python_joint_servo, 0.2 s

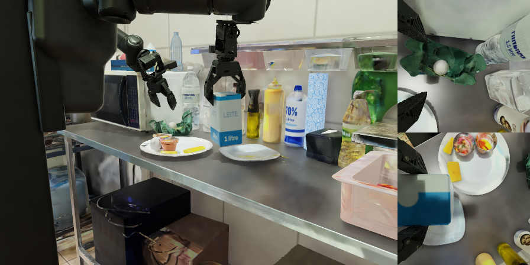R joints -86 -57 74 -117 -89 89 -3, 400 -216 184, 14 12 -98, 86 -51 5, 82. L joints -112 48 -132 -121 144 3 58, 457 176 119, 41 5 -91, 1 -100 -5, 94. Camera -396 -883 327, 69 69 -22, 71 -71 0
right.servo_j([-1.495, -0.995, 1.284, -2.049, -1.560, 1.550, -0.047])
right.gripper.move(0.082)
left.servo_j([-1.947, 0.830, -2.299, -2.107, 2.514, 0.061, 1.006])
left.gripper.move(0.094)

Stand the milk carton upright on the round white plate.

right.servo_j([-1.538, -0.903, 1.331, -1.982, -1.781, 1.539, -0.274])
right.gripper.move(0.076)
